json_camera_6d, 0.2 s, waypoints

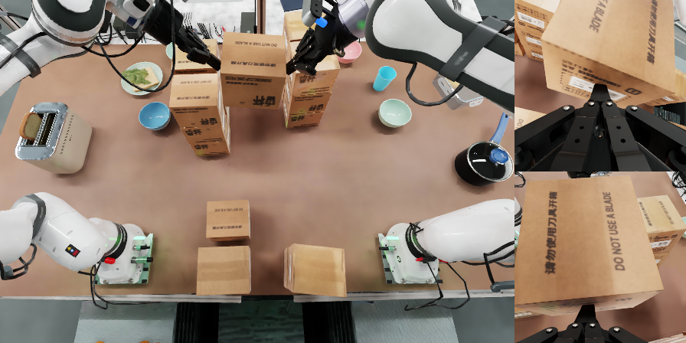R 78 -253 636, -59 23 78, 11 -93 36, 0. L -99 -261 627, 69 35 64, 23 72 -65, 0. Camera 1025, -1 -36 -93
{"right": {"position": [0.078, -0.253, 0.636], "rotation": [-0.802, -0.299, -0.517, 0.111, -0.925, 0.363], "gripper": 0.000}, "left": {"position": [-0.099, -0.261, 0.627], "rotation": [0.687, -0.596, -0.416, 0.233, 0.722, -0.651], "gripper": 0.000}}

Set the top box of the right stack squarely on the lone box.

{"right": {"position": [0.036, -0.197, 0.610], "rotation": [-0.754, -0.343, -0.561, 0.151, -0.921, 0.359], "gripper": 0.000}, "left": {"position": [-0.121, -0.189, 0.616], "rotation": [0.750, -0.537, -0.388, 0.219, 0.754, -0.620], "gripper": 0.000}}
